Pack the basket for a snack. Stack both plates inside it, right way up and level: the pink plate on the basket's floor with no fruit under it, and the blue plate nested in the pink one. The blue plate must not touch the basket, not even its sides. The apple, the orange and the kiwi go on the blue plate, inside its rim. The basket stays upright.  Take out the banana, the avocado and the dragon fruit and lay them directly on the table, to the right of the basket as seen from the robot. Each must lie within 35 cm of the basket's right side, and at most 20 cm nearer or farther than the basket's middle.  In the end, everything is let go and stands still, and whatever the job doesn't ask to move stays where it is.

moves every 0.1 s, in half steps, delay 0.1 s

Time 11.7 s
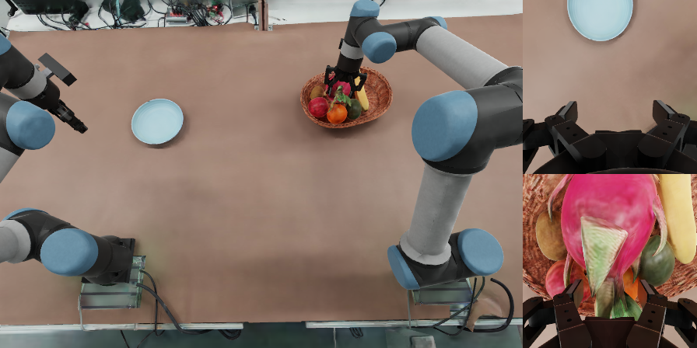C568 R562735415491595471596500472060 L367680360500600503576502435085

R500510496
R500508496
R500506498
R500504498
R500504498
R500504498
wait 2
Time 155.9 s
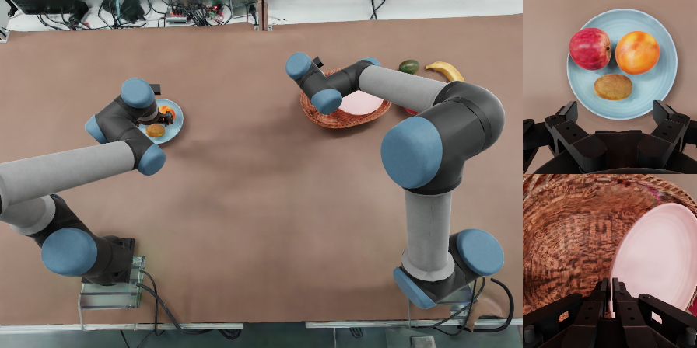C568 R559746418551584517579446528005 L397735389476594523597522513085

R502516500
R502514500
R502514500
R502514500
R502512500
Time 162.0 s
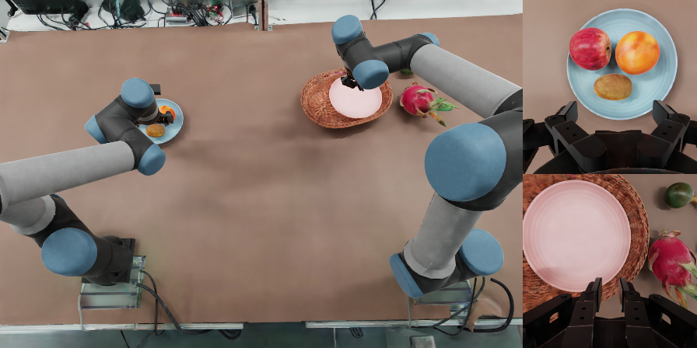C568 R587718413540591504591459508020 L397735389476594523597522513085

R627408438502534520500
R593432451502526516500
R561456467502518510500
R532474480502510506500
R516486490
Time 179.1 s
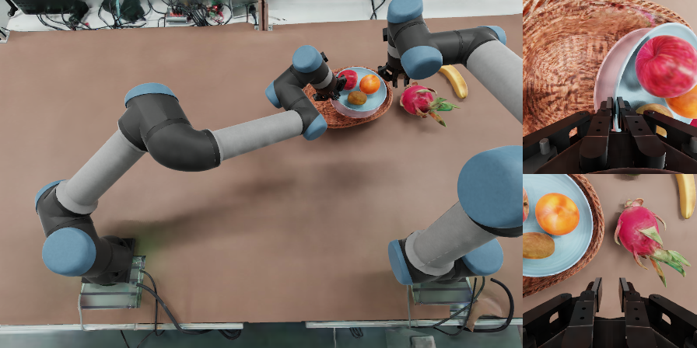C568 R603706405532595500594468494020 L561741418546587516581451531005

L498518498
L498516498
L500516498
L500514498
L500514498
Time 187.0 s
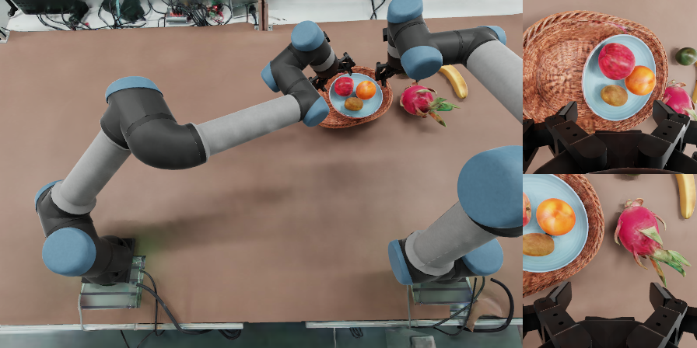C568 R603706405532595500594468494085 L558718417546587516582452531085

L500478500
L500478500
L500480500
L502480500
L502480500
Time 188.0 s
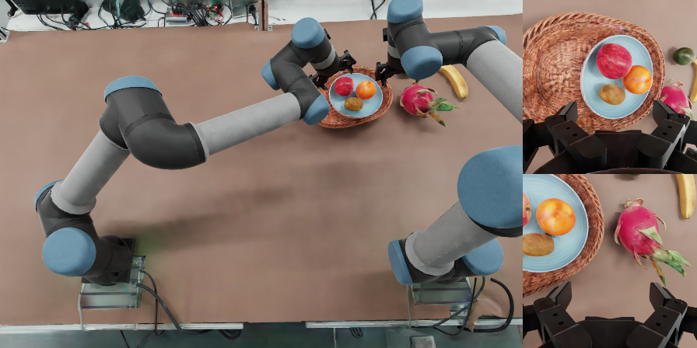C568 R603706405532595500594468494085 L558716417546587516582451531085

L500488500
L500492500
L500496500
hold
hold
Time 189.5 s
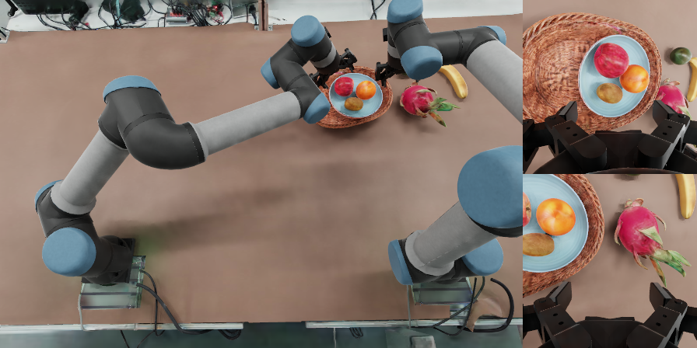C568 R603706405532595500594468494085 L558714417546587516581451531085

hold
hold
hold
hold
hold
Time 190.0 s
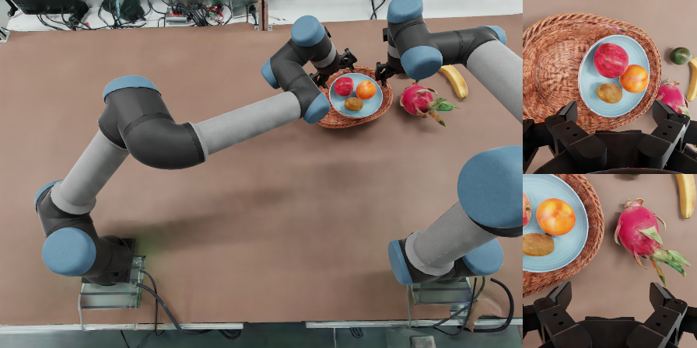C568 R603706405532595500594468494085 L558714417546587516581451531085

done
